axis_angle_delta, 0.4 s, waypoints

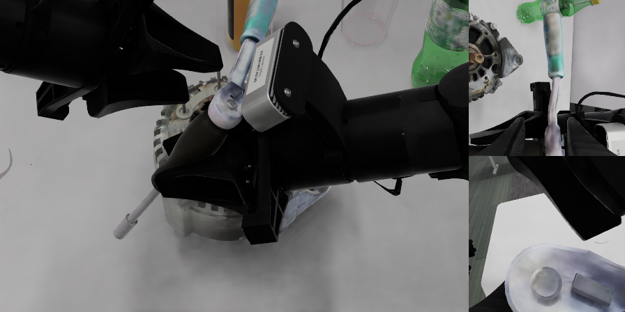R 296 48 227, 3 94 -35, 98 -10 -20, 25. L 333 41 293, 21 -79 -58, 7 -58 81, 32. Camera 3 -2 703, 54 2 -84, 2 -100 -1

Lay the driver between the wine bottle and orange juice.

right position: -0.5 0.4 0.4; rotation: 0.61 0.24 0.75 2.3; gripper: 0.0
left position: 0.6 -0.2 0.5; rotation: -0.88 -0.45 0.15 3.4; gripper: 3.2
